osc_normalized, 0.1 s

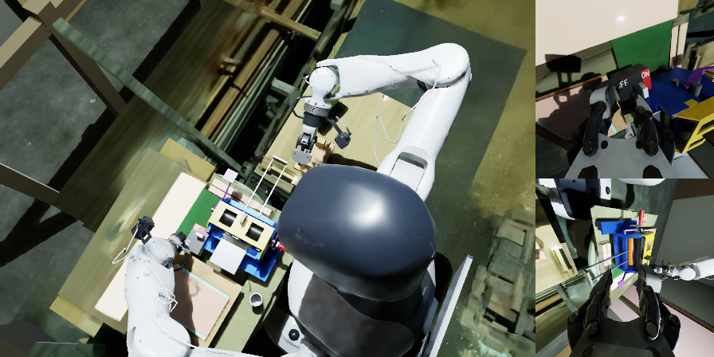R 256 -276 285, -18 75 -64, -3 64 77, 43. L 485 121 150, 13 -32 -94, -24 -93 29, 19. Camera 150 125 1337, 15 -27 -95, -87 -50 0

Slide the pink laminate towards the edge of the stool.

[0.000, 0.000, 0.000, 0.000, 0.000, 0.000, 0.27, 0.033, 0.069, -0.038, 0.029, -0.101, -0.179, 0.86]
